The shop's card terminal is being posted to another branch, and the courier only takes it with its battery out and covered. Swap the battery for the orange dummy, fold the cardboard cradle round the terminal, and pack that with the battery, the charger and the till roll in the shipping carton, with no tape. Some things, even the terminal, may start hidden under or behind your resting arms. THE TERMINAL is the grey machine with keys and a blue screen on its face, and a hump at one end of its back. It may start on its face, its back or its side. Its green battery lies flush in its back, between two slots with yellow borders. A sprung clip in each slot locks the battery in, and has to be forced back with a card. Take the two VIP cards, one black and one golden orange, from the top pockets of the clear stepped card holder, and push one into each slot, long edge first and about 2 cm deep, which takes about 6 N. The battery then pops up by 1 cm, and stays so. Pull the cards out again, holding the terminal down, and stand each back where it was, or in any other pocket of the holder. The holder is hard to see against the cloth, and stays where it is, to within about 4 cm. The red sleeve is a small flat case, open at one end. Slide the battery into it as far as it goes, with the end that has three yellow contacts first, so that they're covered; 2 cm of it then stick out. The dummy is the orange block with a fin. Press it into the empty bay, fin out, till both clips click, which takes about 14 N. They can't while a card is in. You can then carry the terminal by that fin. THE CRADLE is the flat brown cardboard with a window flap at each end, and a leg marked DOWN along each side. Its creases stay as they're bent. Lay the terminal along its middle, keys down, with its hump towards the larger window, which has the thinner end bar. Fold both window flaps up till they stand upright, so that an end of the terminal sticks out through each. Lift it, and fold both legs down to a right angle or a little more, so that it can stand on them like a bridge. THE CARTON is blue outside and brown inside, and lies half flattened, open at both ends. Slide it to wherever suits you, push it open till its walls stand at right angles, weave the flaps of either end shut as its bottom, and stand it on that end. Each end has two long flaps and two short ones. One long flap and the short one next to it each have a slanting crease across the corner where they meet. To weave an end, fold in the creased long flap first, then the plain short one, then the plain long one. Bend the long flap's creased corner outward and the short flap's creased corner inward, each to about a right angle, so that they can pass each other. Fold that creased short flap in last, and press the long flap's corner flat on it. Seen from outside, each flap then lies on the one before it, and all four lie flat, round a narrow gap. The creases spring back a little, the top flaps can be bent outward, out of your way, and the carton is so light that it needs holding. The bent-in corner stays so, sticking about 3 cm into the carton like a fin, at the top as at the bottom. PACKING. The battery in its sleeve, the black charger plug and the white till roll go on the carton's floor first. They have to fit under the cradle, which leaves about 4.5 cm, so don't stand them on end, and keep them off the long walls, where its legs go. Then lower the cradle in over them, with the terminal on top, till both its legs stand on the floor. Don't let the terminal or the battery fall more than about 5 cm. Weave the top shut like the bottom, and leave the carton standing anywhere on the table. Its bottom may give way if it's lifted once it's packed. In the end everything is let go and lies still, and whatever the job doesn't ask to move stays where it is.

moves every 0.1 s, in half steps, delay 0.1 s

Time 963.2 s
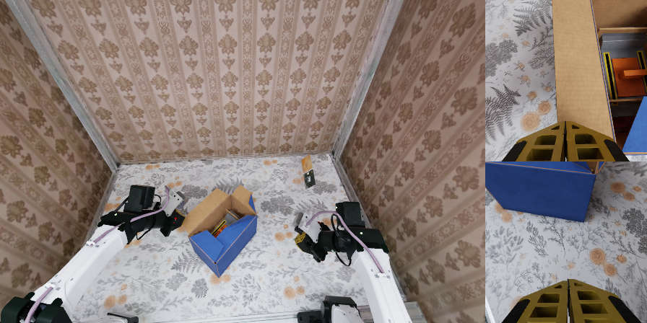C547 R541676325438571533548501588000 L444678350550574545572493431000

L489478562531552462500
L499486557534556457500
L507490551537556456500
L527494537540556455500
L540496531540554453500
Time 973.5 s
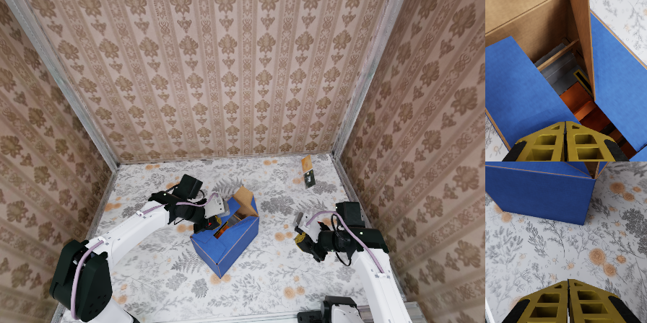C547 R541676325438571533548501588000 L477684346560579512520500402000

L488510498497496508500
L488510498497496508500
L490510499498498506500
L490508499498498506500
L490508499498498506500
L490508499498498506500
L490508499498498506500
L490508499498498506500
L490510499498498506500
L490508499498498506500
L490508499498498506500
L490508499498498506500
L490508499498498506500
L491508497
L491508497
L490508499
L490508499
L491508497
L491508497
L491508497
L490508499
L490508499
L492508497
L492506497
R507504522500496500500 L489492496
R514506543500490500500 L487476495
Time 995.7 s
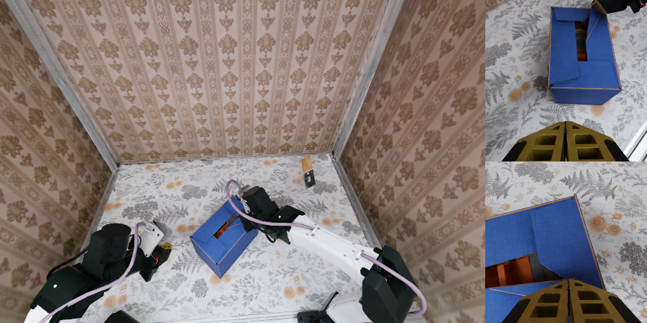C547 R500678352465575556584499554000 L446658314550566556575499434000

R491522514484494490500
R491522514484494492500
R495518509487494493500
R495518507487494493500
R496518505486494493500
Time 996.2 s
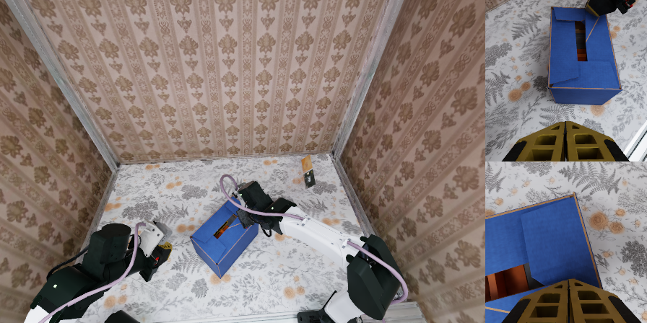C547 R499681355468579552584499554000 L446658314550566556575499434000

R496520505486494493500
R497522503482494491500
R498524499481494489500
R499524497482496490500
R502522494484496492500
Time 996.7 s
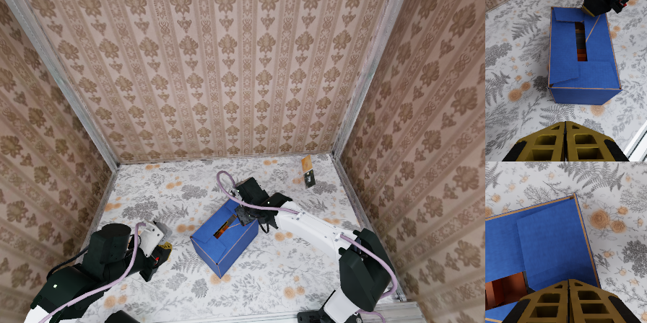C547 R498682357470582548584499555000 L446658314550566556575499434000

R503520491487496493500
R503518491487496493500
R503518492487496493500
R503518492487496493500
R503518492487496495500
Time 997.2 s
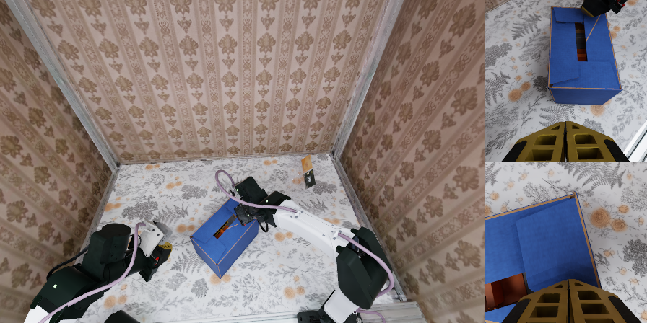C547 R498683357471583547584498555000 L446658314550566556575499434000

R503518492489496496500
R503518492489496496500
R503518492489496496500
R503518492489496496500
R503518492489496496500
R503518492489496494500
R503516492491496495500
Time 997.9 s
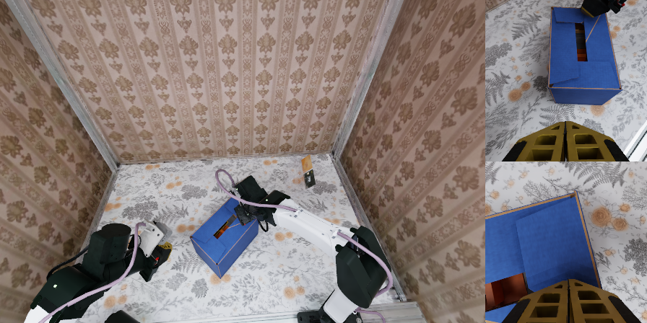C547 R498683357471584545584499555000 L446658314550566556575499434000

R503512491493496495500
R503508491494498498500
R503508491494498498500
R503508491
R503508491
R503508491
R503508491
R503506492
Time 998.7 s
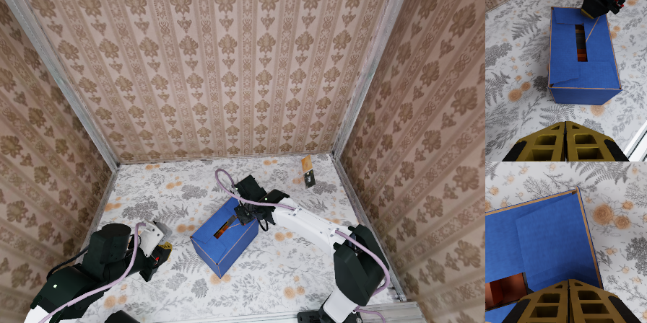C547 R498684357471585544583500556000 L446658314550566556575499434000

R502506494
R501504496
R501504496
R501504496
R501504496
R501504496
R501504496
R501504496
R501504496
R501504496
R501504498
R501504498
R501506498
R501506498
R501508498
R501508498
R501508498
R501508498
R501508498
R501508498
R501508498
R501508498
R503508499
R503508499
R503508499
R503510497
R503510497
R503510497
R503510497
R503510497
R503510497
R503510497
R503510497
R503510497
R503508497
R503508497
R503506499
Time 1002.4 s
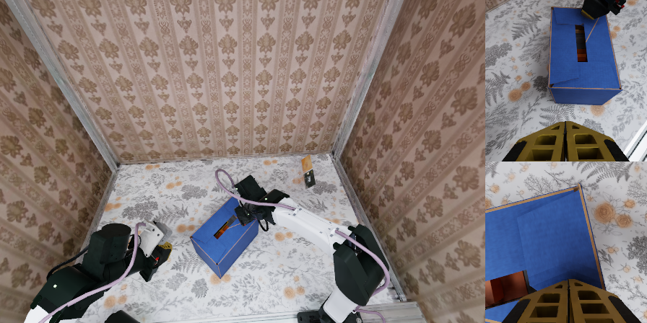C547 R498685357471586543583500556000 L446658314550566556575499434000

R503506499
R501506498
R501506498
R503506499
R503506499
R501506498
R501506498
R501506498
R503506499
R503502499499500497540 L500500500500500500540
R503498499499500497540 L500500500500500500540
R504494501499502496540 L500500500500500500540
R507488505501504496522 L500500500500500500521
R511486506501504496514 L500500500500500500513
R513482507502504494500
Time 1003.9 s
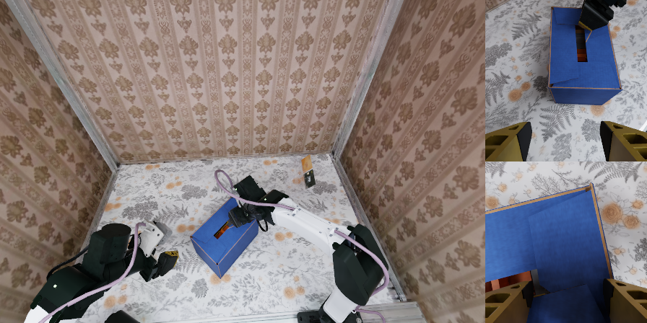C547 R496685356468586541581502558058 L446658314550566556575499434058

R513476507502504494500
R513470507501506496500
R514454503503506497500
R515438501504506499500
R533426491509500503500
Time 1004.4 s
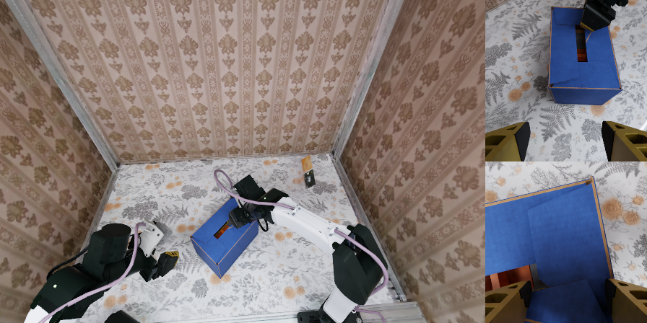C547 R498685354470588538581502559060 L446658314550566556575499434059

R550414479514492509500
R558408474519488513500
R561408466524482517500
R555412464528476523500
R558424461528472523500
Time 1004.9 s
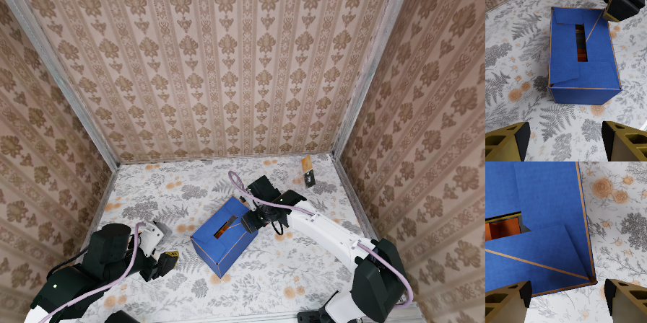C547 R509681347470589535578501563060 L446658314550566556575499434059

R535430480525480519500
R530432481527476520500
R535438474527474520500
R555444464528472523500
R534436476529478521500
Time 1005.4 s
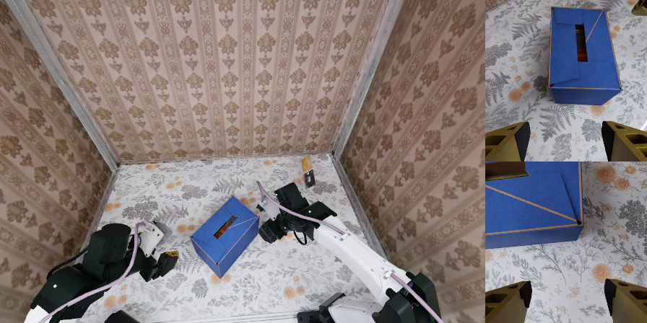C547 R522679339461586533570505571060 L446658314550566556575499434059

R528440474529474521500
R532450469527470518500
R545458463527472518500
R532454469528474516500
R518456473529472514500
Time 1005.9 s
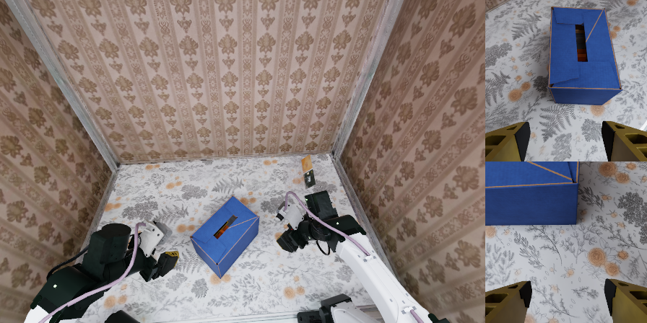C547 R533679332451581533563507578060 L446658314550566556575499434059

R512462477525474513500
R514466479523478512500
R510462482524480511500
R507462486526482509500
R504460489524484509500
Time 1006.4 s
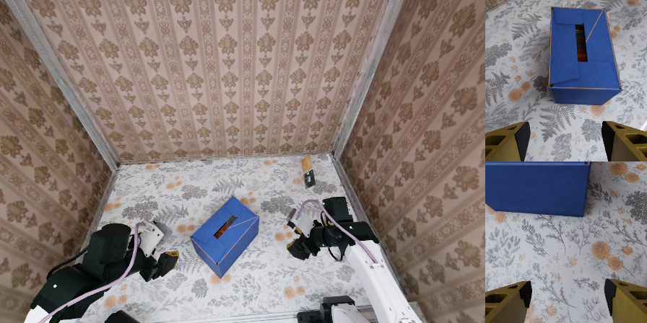C547 R539679328444577529554508584060 L446658314550566556575499434059

R503464491524488509500
R503466492523488508500
R503468492523490506500
R502468494521490505500
R499466497521492505500
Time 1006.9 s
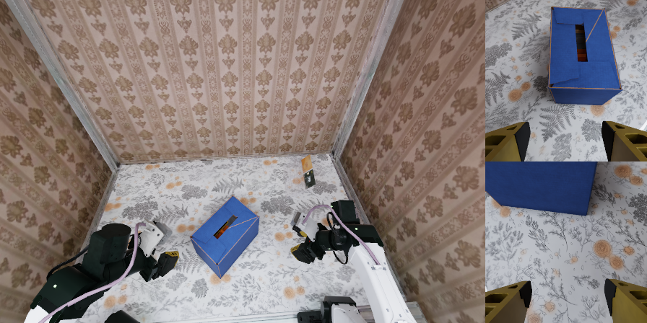C547 R541680326440575529550507586060 L446658314550566556575499434059

R496464501521494505500
R494462504520496505500
R494462504520498503500
R495462507520498503500
R495462507520498503500
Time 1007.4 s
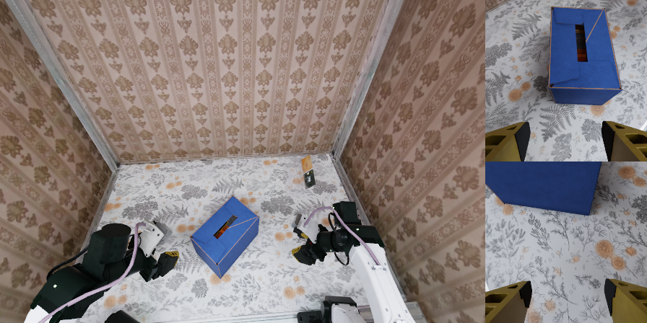C547 R541680325439574528548506588060 L446658314550566556575499434059

R495462507520498503500
R495462507518500502500
R495462507518500502500
R495462507518500504500
R495462507518500502500
R495462507518500502500
R495462507518500504500
R497462508518500502500
R495462507518500502500
R495462507518500504500
R495462507518500502500
R495462507518500502500
R495462507518500502500
R497462508518500502500
R497462508518500502500
R497466508518500504500
R495468509516500503500
R495470509514500503500
R497470509514500503500
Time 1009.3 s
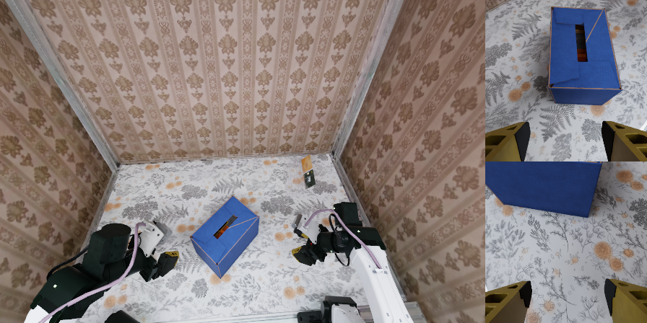C547 R541679325439573529548504588060 L446658314550566556575499434059

R497470509514500503500
R497470509514500503500
R497470509514500503500
R497472509514500503500
R497470509514500503500
R497470509514500503500
R497470509514500503500
R497470509514500503500
R497470509514500503500
R497472509514500503500
R497476509510500501500
R499482508506500502500
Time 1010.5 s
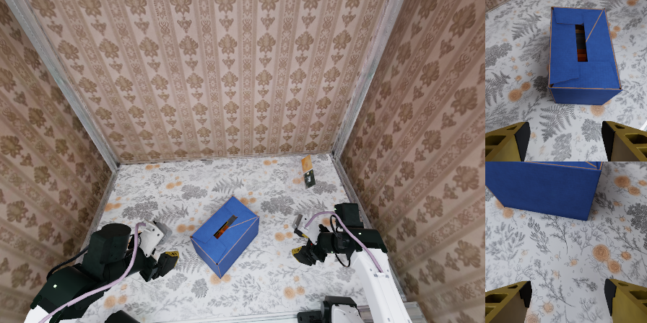C547 R541678324438572531547502588060 L446658314550566556575499434059

R499486508
R500488506
R500490506
R500490506
R502490507
R502490507
R502490507
R502490507
R502490507
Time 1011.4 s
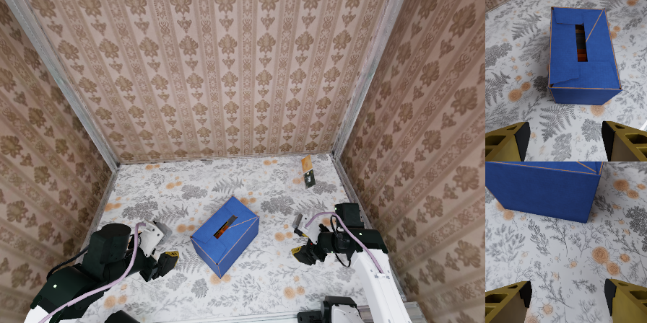C547 R541677325438571532547502588060 L446658314550566556575499434059

R502492507
R501496504
hold
hold
hold
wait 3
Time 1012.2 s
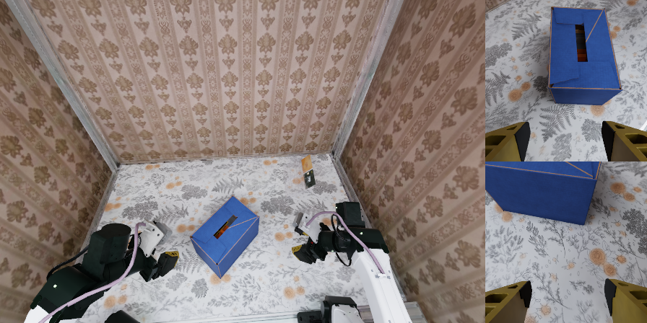C547 R541676325438571533547501588060 L446658314550566556575499434059

hold
hold
hold
hold
hold
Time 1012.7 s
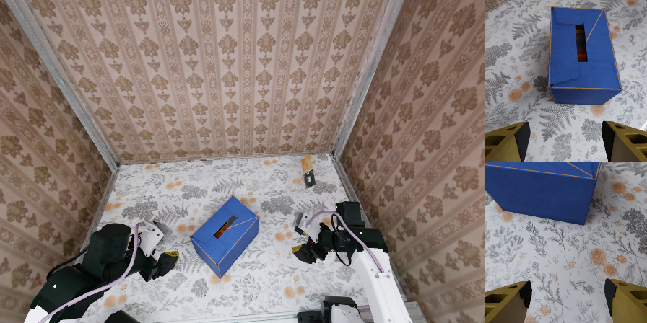C547 R541676325438571533547501588060 L446658314550566556575499434059

hold
hold
hold
hold
hold
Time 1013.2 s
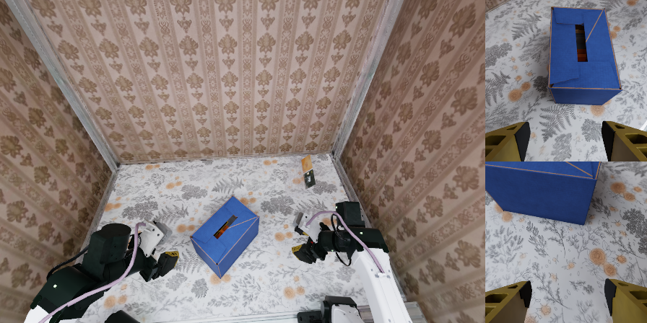C547 R541676325438571533547501588060 L446658314550566556575499434059

done
